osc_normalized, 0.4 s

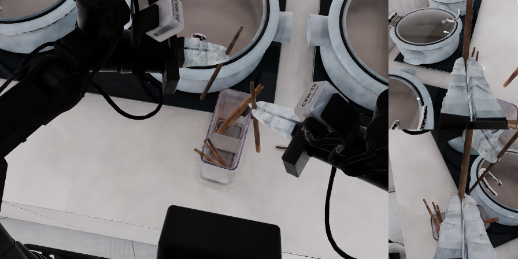R 273 -31 362, 36 87 -33, 93 -37 5, 5. L 355 36 347, 26 -95 -19, -96 -27 -1, 4. Camera 58 16 884, 31 6 -95, 19 -98 0

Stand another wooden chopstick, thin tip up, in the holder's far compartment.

[-0.004, 0.062, 0.032, 0.149, -0.023, -0.035, 1.00, -0.008, -0.056, 0.033, -0.145, -0.004, 0.013, 1.00]
